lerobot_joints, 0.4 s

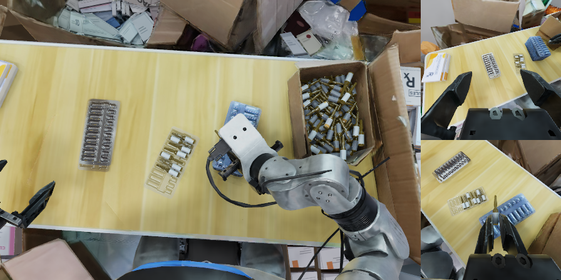R joints -32 -34 23 -34 86 76 -40, 245 -34 114, 46 46 -76, 69 -72 -2, 9. L joints 35 44 73 -44 -42 64 -60, 166 281 207, 75 -32 -58, -37 -93 4, 82. Camera 113 -3 753, 22 1 -98, 4 -100 0
{"right_j1.pos": -32.1, "right_j2.pos": -34.5, "right_j3.pos": 23.5, "right_j4.pos": -34.0, "right_j5.pos": 86.3, "right_j6.pos": 76.4, "right_j7.pos": -40.1, "right_grip.pos": 11, "left_j1.pos": 35.0, "left_j2.pos": 44.4, "left_j3.pos": 73.2, "left_j4.pos": -43.9, "left_j5.pos": -42.3, "left_j6.pos": 63.8, "left_j7.pos": -60.0, "left_grip.pos": 99}

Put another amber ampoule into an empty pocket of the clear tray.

{"right_j1.pos": -41.1, "right_j2.pos": -20.9, "right_j3.pos": 51.3, "right_j4.pos": -24.7, "right_j5.pos": 67.0, "right_j6.pos": 72.0, "right_j7.pos": -29.2, "right_grip.pos": 3, "left_j1.pos": 35.0, "left_j2.pos": 44.4, "left_j3.pos": 73.2, "left_j4.pos": -43.9, "left_j5.pos": -42.3, "left_j6.pos": 63.8, "left_j7.pos": -60.0, "left_grip.pos": 100}
